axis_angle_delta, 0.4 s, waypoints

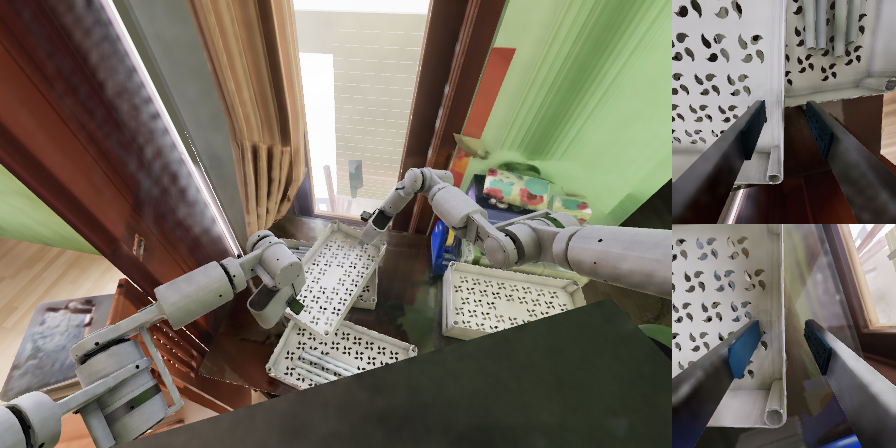R 613 -246 87, 25 24 -94, 68 -73 0, 45. L 409 41 91, -4 -2 -100, -69 72 1, 40. Base. Head -16 52. Camera 59 -16 853, 63 -15 -76, -26 -97 -3

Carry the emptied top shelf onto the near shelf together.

right position: 0.0 0.0 0.0; gripper: 3.7
left position: 0.1 -0.2 0.0; rotation: -0.23 -0.02 -0.97 0.3; gripper: 3.2
base: 0.0 0.0 0.0
head: 0.0 -0.1
